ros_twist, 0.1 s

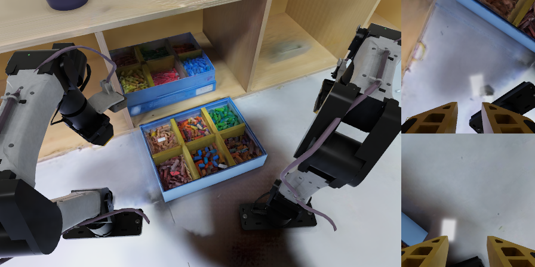R 211 -376 186, 14 -6 -99, -42 -91 0, 34. L 165 216 186, 11 -10 -99, -63 -78 1, 20. Camera -207 -5 710, 57 -4 -82, -5 -100 1

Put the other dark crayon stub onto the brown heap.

right_twist: {linear: {x: 0.000, y: 0.000, z: 0.000}, angular: {x: 0.00, y: 0.00, z: 0.00}}
right_gripper: {position: 0.034}
left_twist: {linear: {x: 0.001, y: -0.002, z: -0.014}, angular: {x: -0.01, y: 0.07, z: 0.01}}
left_gripper: {position: 0.020}
